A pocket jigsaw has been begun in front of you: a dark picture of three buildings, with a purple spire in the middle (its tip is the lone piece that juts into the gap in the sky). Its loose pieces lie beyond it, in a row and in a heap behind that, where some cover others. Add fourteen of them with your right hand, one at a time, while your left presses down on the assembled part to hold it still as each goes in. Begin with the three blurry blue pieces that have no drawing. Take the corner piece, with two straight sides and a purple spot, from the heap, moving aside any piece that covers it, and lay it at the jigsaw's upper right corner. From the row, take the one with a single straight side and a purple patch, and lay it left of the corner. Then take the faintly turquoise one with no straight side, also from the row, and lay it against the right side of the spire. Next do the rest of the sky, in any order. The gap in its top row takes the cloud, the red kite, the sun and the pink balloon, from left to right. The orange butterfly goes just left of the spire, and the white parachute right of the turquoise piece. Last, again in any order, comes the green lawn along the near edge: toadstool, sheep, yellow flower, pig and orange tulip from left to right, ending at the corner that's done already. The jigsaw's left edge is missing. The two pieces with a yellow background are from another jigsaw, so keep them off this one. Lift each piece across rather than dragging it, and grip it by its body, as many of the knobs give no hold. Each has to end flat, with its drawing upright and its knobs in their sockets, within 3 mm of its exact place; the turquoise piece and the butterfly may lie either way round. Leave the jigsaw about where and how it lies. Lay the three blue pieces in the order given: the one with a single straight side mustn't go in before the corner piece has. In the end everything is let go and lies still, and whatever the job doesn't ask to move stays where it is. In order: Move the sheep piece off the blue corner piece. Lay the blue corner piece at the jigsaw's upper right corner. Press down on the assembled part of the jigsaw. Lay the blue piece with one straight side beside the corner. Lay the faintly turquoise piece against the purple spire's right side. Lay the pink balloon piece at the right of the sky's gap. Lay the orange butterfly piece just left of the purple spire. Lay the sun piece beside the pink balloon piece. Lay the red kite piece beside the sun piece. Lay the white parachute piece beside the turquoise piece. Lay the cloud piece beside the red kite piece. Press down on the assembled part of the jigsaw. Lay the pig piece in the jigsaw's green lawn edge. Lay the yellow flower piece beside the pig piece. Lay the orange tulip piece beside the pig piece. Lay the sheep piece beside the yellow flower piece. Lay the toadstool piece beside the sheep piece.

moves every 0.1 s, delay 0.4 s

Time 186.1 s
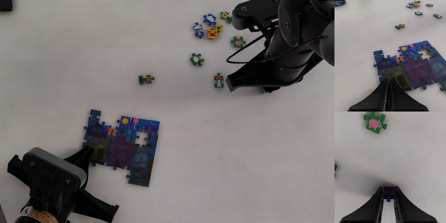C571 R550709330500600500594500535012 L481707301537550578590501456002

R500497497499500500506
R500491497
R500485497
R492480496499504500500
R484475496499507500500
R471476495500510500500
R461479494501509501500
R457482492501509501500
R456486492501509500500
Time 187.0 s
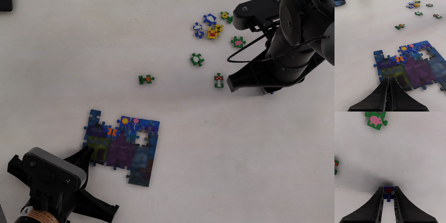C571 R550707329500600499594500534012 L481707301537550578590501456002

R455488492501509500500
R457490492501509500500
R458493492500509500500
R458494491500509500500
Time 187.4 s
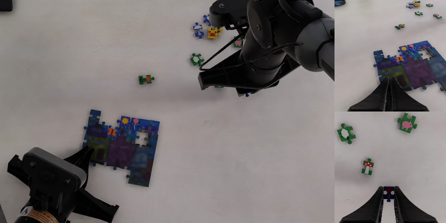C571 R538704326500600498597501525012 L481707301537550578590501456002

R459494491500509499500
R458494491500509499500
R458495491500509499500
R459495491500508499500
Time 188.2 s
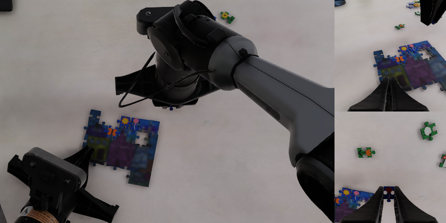C571 R509703319499600500600501506012 L481707301537550578590501456002

R484494496500504499500
R488496497500505499500
R489498497500506498500
R488499497500506499500
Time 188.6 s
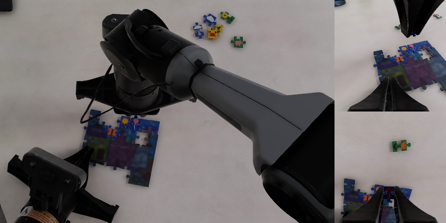C571 R497703316499600500600501499012 L481707301537550578590501456002

R489498497501505499500
R493496498501503499500
R496498499501504499500
R498500501501505499500
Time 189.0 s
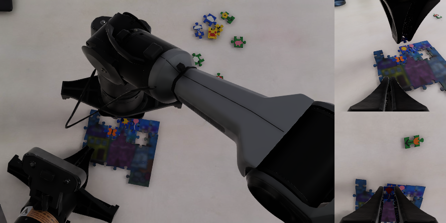C571 R493704315499600499600501493012 L481707301537550578590501456002

R499502501501506499500
R498502501501506500500
R499500501501504500500
R499498501
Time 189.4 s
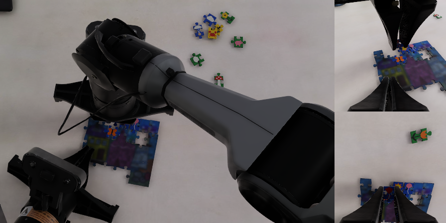C571 R491705314500600499599500488012 L481707301537550578590501456002

R500497500
R500497499
R500497500
R500497500
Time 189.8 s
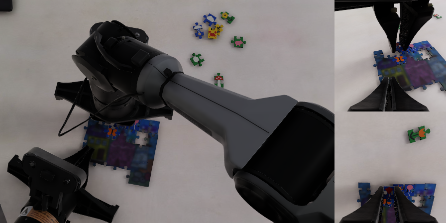C571 R491707314500600499599500483012 L481707301537550578590501456002

R500497499
R499497499
R499497500
R499498500
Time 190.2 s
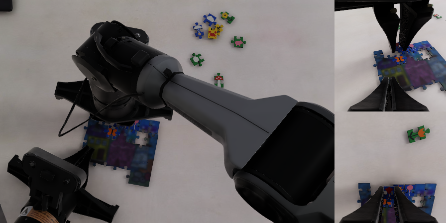C571 R491707314500600499598500482012 L481707301537550578590501456002

R499498501
R499498501
R499498501
R499498501
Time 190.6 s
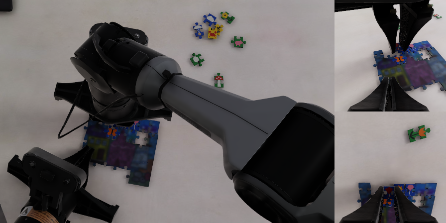C571 R490707314500600500598500482012 L481707301537550578590501456002

R499498501
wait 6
R501501499
R500502499
R500503499
R500504499499501499500
R500505499
R500505499
R501507498
R501507498
R501508498499501499500
R501508498
R501508499
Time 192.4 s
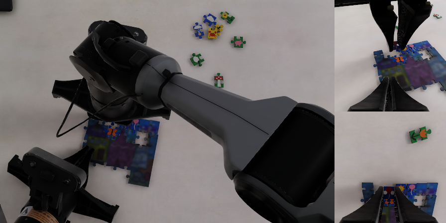C571 R490706314500600500598500481012 L481707301537550578590501456002

R501508498
R501507499
R501506499
R501504499
R500502499
hold
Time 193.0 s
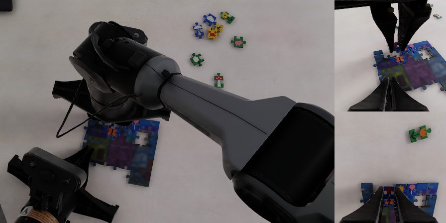C571 R490707314500600500598500481012 L481707301537550578590501456002

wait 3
R501500500500500500514
R501500500500500500506
hold
hold
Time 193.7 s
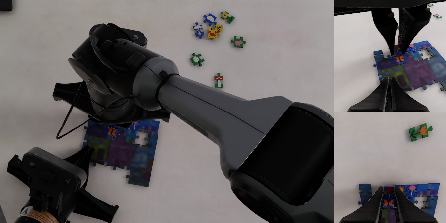C571 R490708314501600499598499481012 L481707301537550578590501456002

hold
hold
hold
R500497500
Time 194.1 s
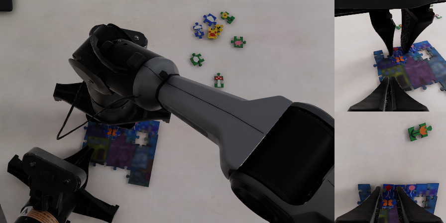C571 R490708314501600499598499481019 L481707301537550578590501456002

R500495500
R500489500
R500483501
R504478507501497501500
R509475513501493501500
R518479524501491501500
R525483531501491500500
R528487533500492500500
R529490534500492500486
